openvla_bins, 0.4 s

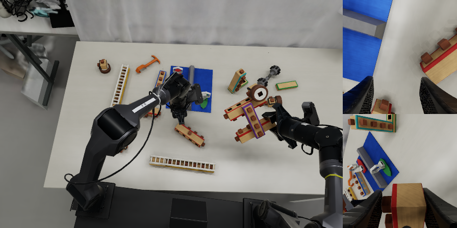R 328 23 793, -33 -22 92, 47 80 36, 43. L 28 -17 954, 2 34 94, 15 93 -34, 52. Camera 950, 2 -39 -92

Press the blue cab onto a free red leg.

128 128 128 128 128 128 0 113 108 129 133 113 73 131
